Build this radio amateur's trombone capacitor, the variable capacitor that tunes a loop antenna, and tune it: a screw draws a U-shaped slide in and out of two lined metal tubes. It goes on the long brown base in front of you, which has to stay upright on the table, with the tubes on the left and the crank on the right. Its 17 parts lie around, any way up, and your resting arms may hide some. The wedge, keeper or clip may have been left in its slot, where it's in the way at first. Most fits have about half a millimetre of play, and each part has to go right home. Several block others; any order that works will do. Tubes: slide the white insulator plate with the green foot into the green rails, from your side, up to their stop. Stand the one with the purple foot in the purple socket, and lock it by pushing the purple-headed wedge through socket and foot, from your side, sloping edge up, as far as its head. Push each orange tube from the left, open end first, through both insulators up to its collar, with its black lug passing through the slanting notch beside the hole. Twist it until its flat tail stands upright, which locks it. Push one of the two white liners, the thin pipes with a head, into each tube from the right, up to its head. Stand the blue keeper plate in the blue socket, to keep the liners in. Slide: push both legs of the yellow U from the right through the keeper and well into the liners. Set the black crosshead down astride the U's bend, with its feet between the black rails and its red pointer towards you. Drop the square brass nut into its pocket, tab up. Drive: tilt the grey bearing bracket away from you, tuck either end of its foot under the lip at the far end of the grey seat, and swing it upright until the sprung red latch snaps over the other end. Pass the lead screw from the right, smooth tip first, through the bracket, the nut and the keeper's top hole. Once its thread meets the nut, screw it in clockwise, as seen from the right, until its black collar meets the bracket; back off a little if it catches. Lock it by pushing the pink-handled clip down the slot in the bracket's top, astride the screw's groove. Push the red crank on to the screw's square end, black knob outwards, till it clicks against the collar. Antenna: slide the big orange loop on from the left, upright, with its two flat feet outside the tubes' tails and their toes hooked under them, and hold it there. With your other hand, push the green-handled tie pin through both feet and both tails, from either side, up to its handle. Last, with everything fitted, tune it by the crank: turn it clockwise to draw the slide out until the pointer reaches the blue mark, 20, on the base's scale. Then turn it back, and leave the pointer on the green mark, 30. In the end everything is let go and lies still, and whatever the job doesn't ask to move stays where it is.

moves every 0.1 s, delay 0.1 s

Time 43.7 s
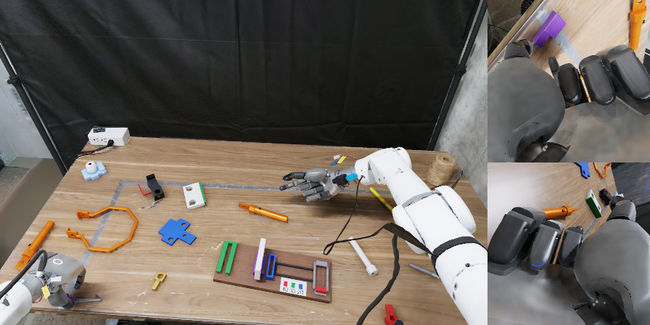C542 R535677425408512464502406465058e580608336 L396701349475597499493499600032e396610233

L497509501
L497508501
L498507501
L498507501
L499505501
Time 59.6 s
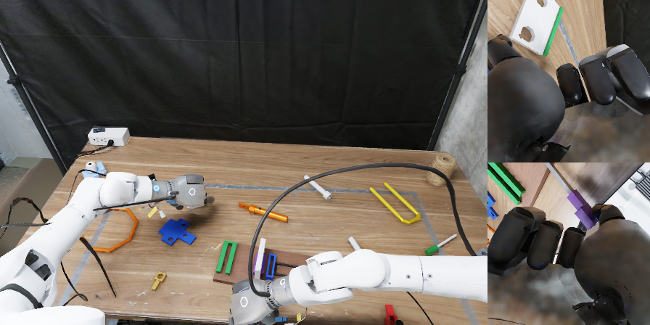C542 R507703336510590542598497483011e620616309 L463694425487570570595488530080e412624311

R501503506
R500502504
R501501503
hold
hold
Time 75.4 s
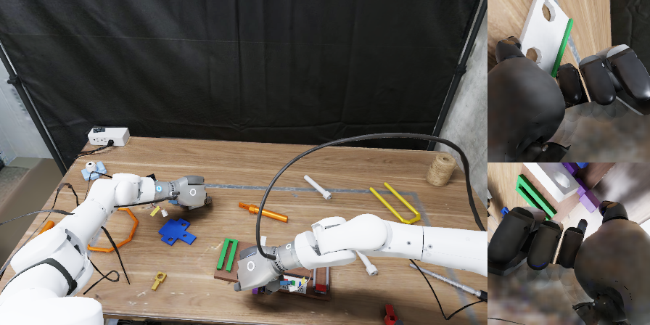C542 R510694351511590543598498480028e620609314 L461703433488571570595488529061e422622322

R490447499507497500500 L504463496496497498490
R490447503508497499500 L508465492492493496490
R485452500511496499500 L511472488489491495490
R481454499514495499500 L511476486488490494490
R475462493516494499506 L513479481485487493490
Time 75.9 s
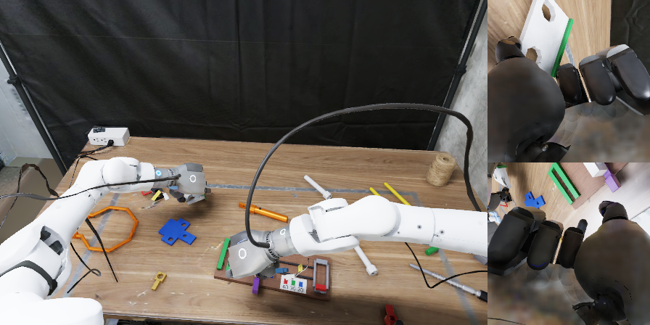C542 R505673351511583554599497485028e620604317 L462692429483581557591490541061e416620319

R472468493518493499506 L514480478483484492490
R472486491516493499505 L516483477481483491490
R475502490514493498500 L516486476480483491490
R481529489510495498500 L514489480483485492490
R484545489508496499500e485539490 L511492484487488493490
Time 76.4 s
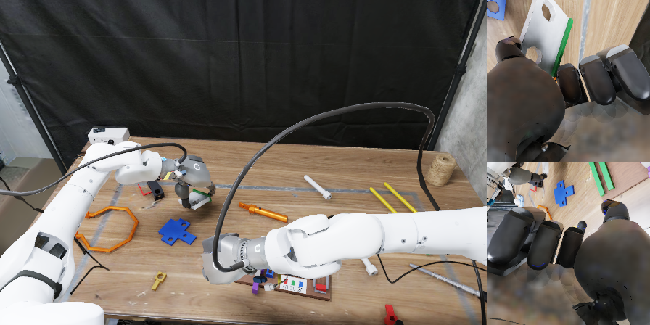C542 R491665350505561579600497495034e611607323 L467685415482597517572501570061e417623317

R494536491502498498500e492528489 L511493484487488494490e500506494
R499517491 L511494483486488494490e499506494
L511494482486487494490
R500499502 L511495481485486494490
L514494480484486493490
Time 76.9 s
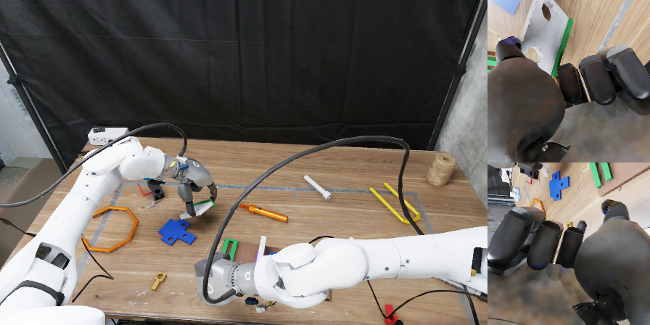C542 R490675347505560580600495498034e608615321 L470683407489599491556514582061e418627315

L514494480484486492490
L513494480484486492490
L513494479484486493490
L513494479484485493490
L514494479484485492490e494502491
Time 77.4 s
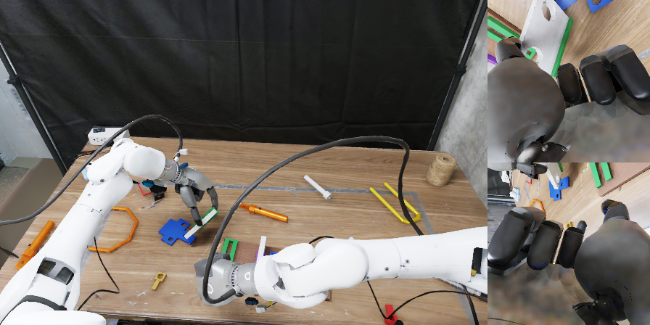C542 R490675347505560580600495497034e608615321 L475681396506592460536535586061e419632310

L513495480484486492490e490498492
L508497480485487495490
L508497481486488495490
L510496482486488494490
L510496483486488494490e489494493
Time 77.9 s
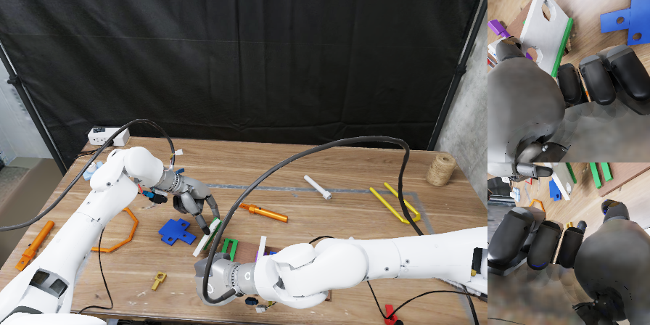C542 R490675347505560580600495497034e608615321 L479680386526576440520556580061e416633306

L512496483486488493490e486491493
L508500477482484494490
L512500473478481492490
L513503471478482492490
L512504474481484492490e491499486
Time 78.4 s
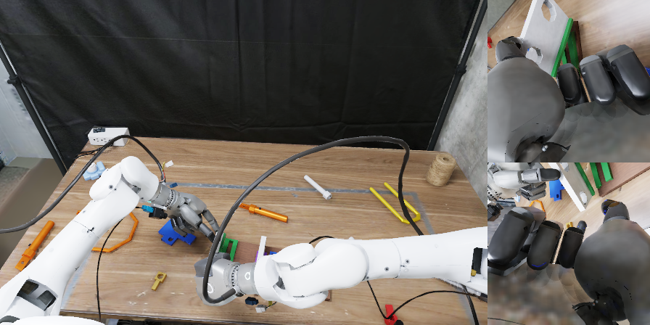C542 R490675347505560580600495497034e608615321 L484680373555546430506581558061e412633300

L512504476483485493490e489497486
L507508477483485495490
L506504486490491497490
L504501494497498498490
L502497501
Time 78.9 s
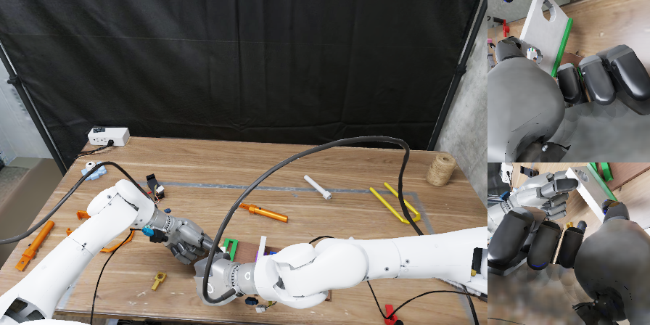C542 R490675347505560580600495497034e608615321 L487682364571526434503592540061e410634295

L502497502
L502497502
L502497502
L502497502
L502497501
L502497501
L502497501
L502498501
L502498501
L501498501
L501498501
L501498501
hold
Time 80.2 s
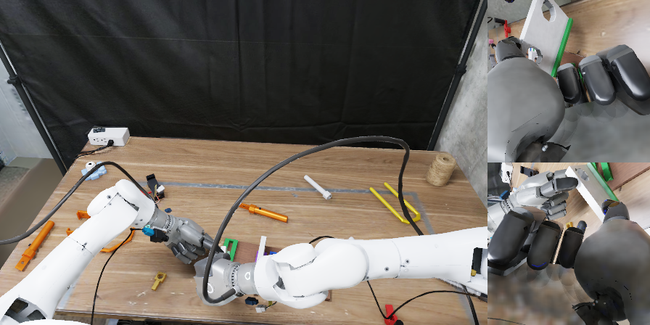C542 R490675347505560580600495497034e608615321 L488681365571526434504591540061e410634295

hold
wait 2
R500506508
R501511514499500501500
R502512515
R502511512
